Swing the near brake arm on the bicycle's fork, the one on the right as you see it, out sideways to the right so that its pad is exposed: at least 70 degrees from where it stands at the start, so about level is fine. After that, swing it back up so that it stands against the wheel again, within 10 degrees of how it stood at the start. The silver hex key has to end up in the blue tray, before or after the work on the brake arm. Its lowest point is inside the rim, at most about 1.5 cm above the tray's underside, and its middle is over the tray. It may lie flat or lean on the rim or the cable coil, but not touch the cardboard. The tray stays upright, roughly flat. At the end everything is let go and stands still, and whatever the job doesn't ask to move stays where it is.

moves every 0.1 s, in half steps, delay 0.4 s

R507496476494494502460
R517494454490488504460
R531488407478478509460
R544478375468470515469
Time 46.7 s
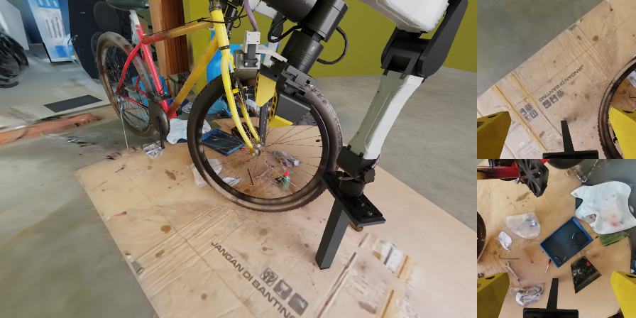C534 R475540596458590488481504598095 L514539350456590497486496599094

R552468352461466519479
R552464344457466519494
R547464341454468517500
R541464341452468517500
R539462341450470517500
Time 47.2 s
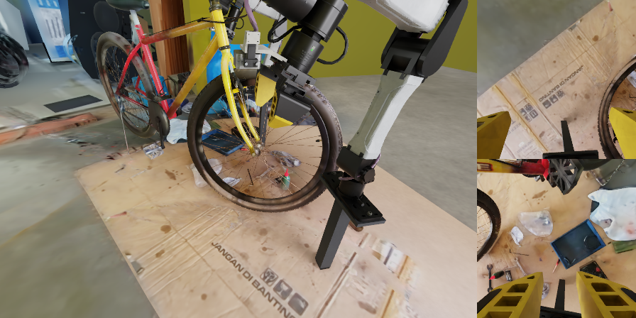C534 R479541585459589479470509595031 L514539350456590497486496599094

R537458341450470517500
R537452339449470519500
R535448337447472520500
R535444337447472520500
R533438337447472520500
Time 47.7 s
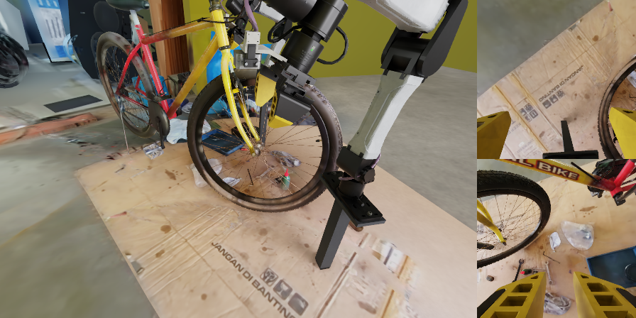C534 R493538551464575445440527576025 L514539350456590497486496599094

R531438333447470520500
R531442333447470520500
R523452343452476517500
R514456354456480515500
R501460382464490511500
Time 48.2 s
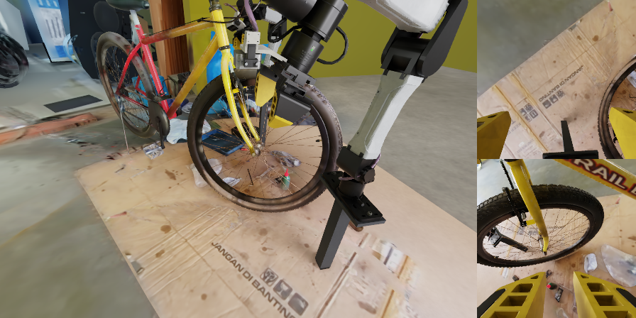C534 R505534519477556420421538549025 L514539350456590497486496599094

R495464406472494509500
R494454444476498509500
R495442468478500509500
R498438484478502507500
R498444486482502507500
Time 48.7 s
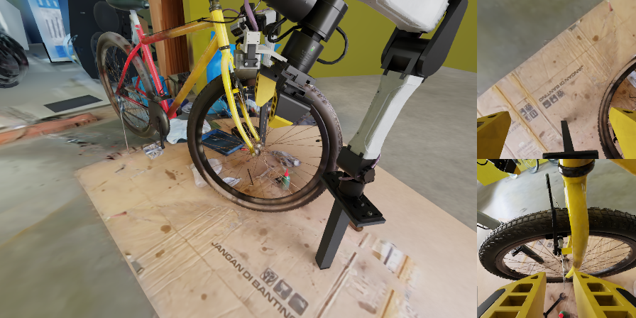C534 R509536493487542410413539531025 L514539350456590497486496599094

R500450488484502504500
R500454490486502504500
R498460492488500504500
R498476496492500502500
R498490498
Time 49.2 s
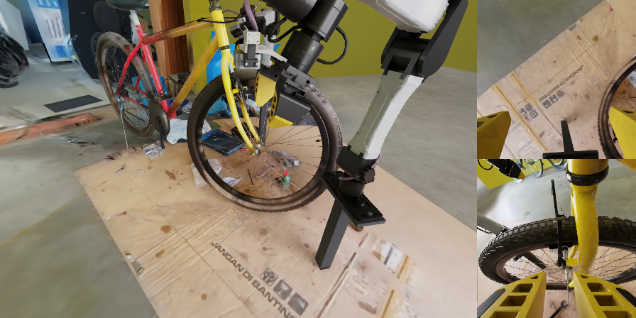C534 R509535487488538408412539528025 L514539350456590497486496599094

hold
hold
hold
R494508486
R485514472500502500500
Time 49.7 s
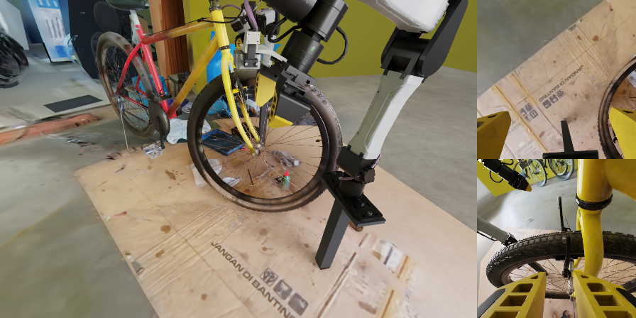C534 R509530486487532406412539525025 L514539350456590497486496599094

R479520455
R474530447
R480526447
R487520448
R493510456
R497506460
R499506470
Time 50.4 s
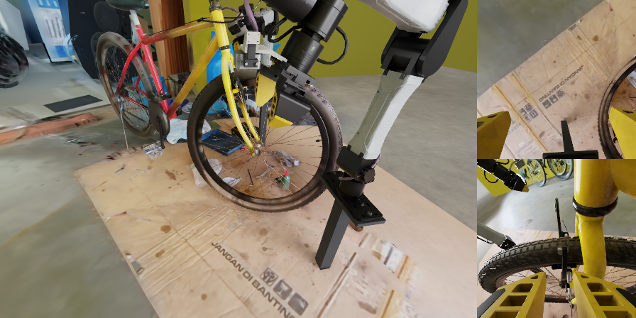C534 R506532481487532406412540526025 L514539350456590497486496599094

R501508474
R502510484
R500510490
R496512494502502500494
R494512496502502500494
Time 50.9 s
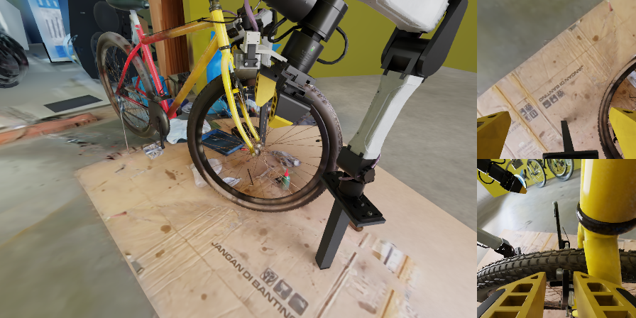C534 R504534472487531406412540526025 L514539350456590497486496599094

R492514496502502500491
R492514496502500500494
R494512498502500498489
R498512496502498498492
R504510496
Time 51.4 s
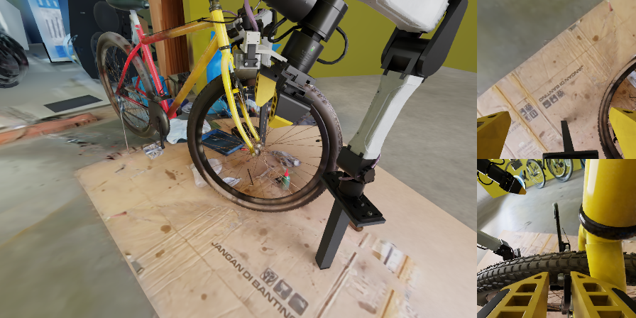C534 R504534471485531406412539527018 L514539350456590497486496599094

R504508496
R504508496
R504508496
R504508496502496498506
R504508496
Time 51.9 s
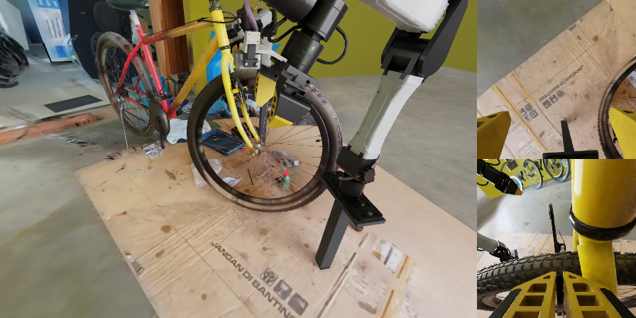C534 R502535471484531406412539528006 L514539350456590497486496599094

R504508496
R504508498
R504508498
R504508498
R504508498
R504508500
R506506510498502502508
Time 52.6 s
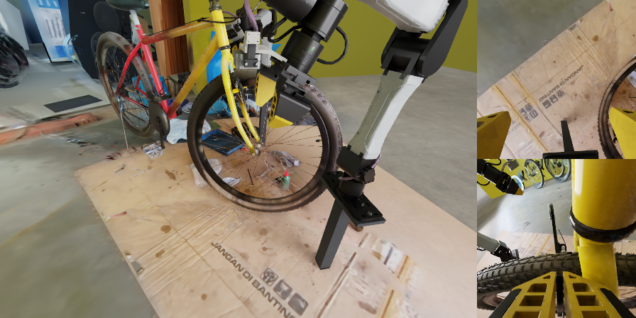C534 R502535471485531406412539527006 L514539350456590497486496599094

R507502520494502502500
R513506536488506504500
R519506551484508504500
R528514567482512505500
R532520573480514507500
R536530573476516507500
R538536569472518507500
R540544561470518509500
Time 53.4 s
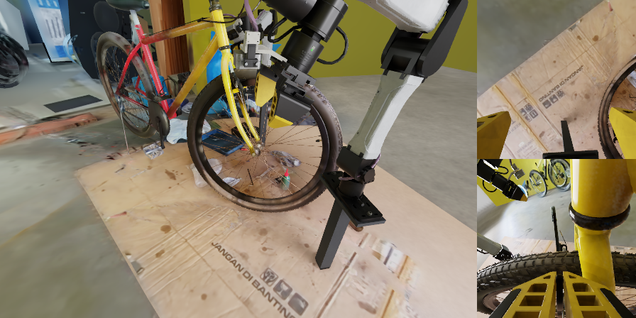C534 R504535474483522404411539525006 L514539350456590497486496599094

R542550555468518509500
R539554543468516509500
R539556535470516507500
R533550523472514507500
R533550517476512507500
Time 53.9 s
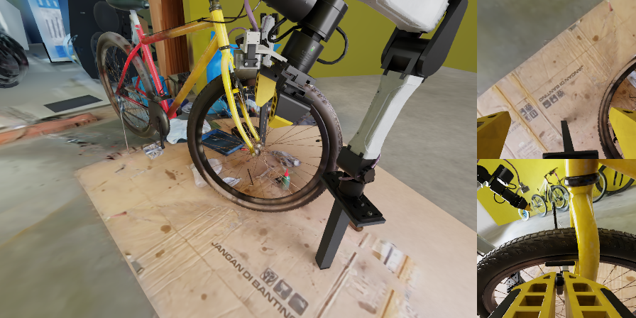C534 R510542487473504404411538526006 L514539350456590497486496599094

R528546511484508506500
R526544507490506506500
R522532505
R518526503
R518524503508496502500
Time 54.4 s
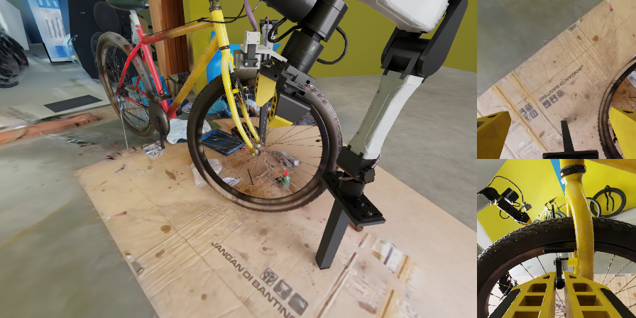C534 R515551491464482409412540527007 L514539350456590497486496599094

R518524503510496500500
R518524503510496500500
R516524504510496500500
R516520502510496500500
R512512502506496502500
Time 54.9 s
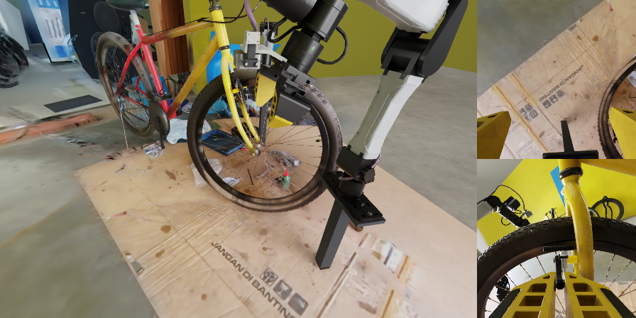C534 R516553492461476411412540527007 L514539350456590497486496599094

R508506502
R508504502
R500482506502498502500
R490460510500500504500
R488452510
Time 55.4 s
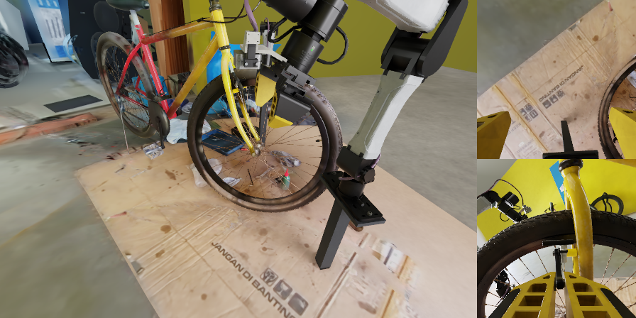C534 R517556492461478410413540528007 L514539350456590497486496599094

R486446508494500504500
R482436507490502504500
R478428507486502504500
R472420503486502504500
R468412499484504504500
R462404489492500500500
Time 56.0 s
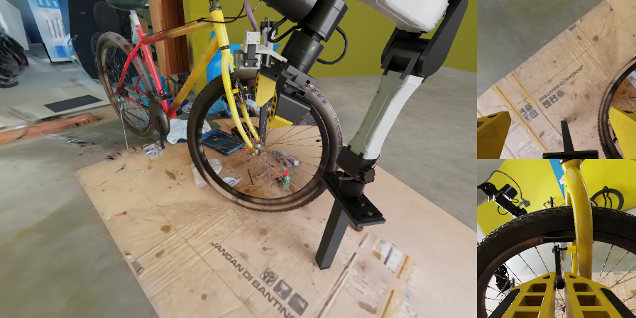C534 R518556492463484409412538529007 L514539350456590497486496599094

R459394479498496498500
R453390465508492494500
R455402455520488489500
R459430453532484487500
R465448451540480485500
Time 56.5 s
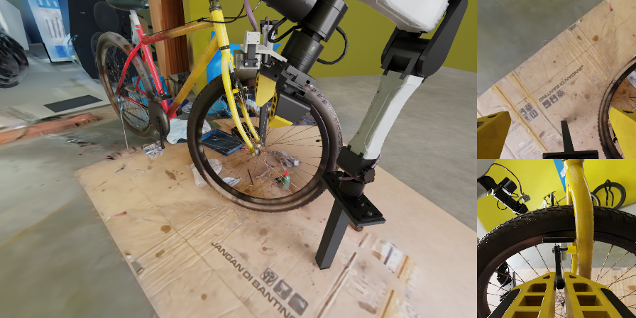C534 R516553491466489407412537528007 L514539350456590497486496599094

R471462451542480485500
R473468449542480485500
R475478449538480485500
R479486453536480487500
R483492458522486491500
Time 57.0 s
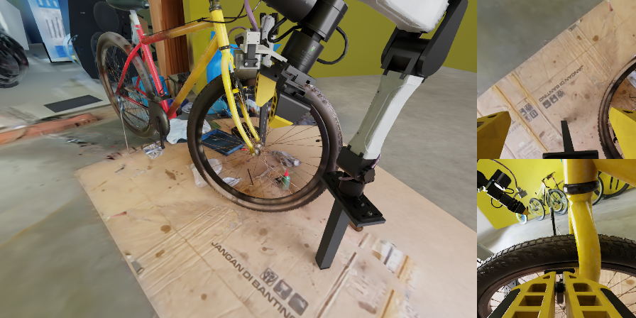C534 R507539482472508404412538528007 L514539350456590497486496599094

R487496464512492494500
R489496474504496496500
R489498476
R491498480
R491496480
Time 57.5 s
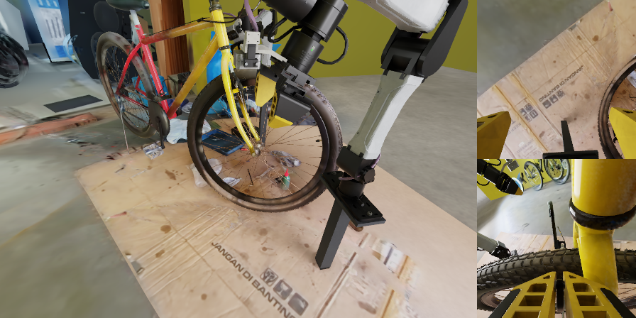C534 R503536471483531406412539528007 L514539350456590497486496599094

R491496480
R491496480
R496494488494498500514
R500492494494498500512
R496494494496500500507
